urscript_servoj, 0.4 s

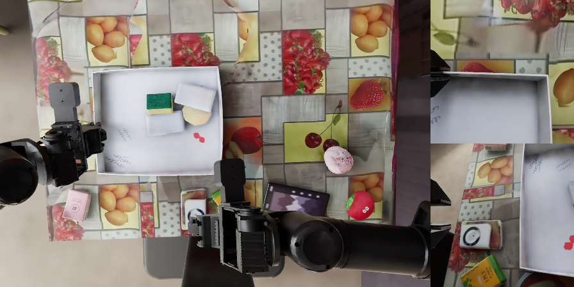R joints -9 -39 82 -131 -116 8 -70, 46 38 157, -20 40 -90, -4 -92 -40, 22. L joints 4 64 -48 -110 97 28 47, 234 292 36, 18 0 -98, 5 -100 0, 3. Camera 296 18 875, -11 -1 -99, 1 -100 1
servoj([-0.1507, -0.6828, 1.4245, -2.2880, -2.0199, 0.1451, -1.2257]) # right
rq_move(204) # right
servoj([0.0772, 1.1154, -0.8338, -1.9185, 1.6861, 0.4818, 0.8157]) # left
rq_move(247) # left

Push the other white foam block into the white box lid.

rq_move(206) # right
servoj([0.0757, 1.1147, -0.8335, -1.9182, 1.6855, 0.4822, 0.8145]) # left
rq_move(183) # left
